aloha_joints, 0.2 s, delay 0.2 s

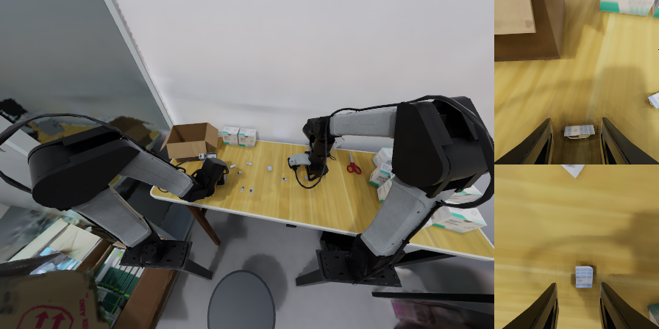R joints 15 106 71 -56 0 -76, 312 -228 37, -2 -1 -100, 100 1 -2, 38. L joints -39 96 26 25 -39 -31, 325 186 24, 82 16 -56, 17 -99 -3, 43. Camera -83 -11 553, 65 7 -76, 7 -100 -4
[-0.677, 1.679, 0.453, 0.429, -0.686, -0.534, 0.44, 0.257, 1.853, 1.236, -0.976, 0.000, -1.327, 0.38]

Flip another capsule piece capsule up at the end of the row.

[-0.684, 1.734, 0.435, 0.538, -0.688, -0.528, 0.45, 0.257, 1.853, 1.236, -0.976, 0.000, -1.327, 0.38]
